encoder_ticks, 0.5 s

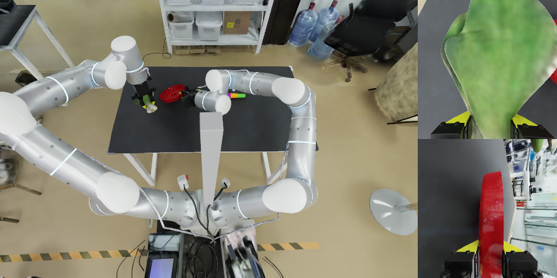R joints 12 -68 -2 74 162 90 60, 666 129 78, 61 64 -47, 33 34 88, 22. L joints -2 -22 2 100 43 17 -53, 533 303 135, -9 -5 -99, 52 -85 0, 37. Camera -182 -13 1023, 49 -2 -87, -1 -100 1
2186,1277,2026,2886,3887,3068,2732,22,2021,1795,2067,3184,2542,2246,1445,37

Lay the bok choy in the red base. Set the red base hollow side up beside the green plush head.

2183,1269,2029,2876,3879,3072,2735,37,2021,1795,2067,3184,2542,2246,1445,0
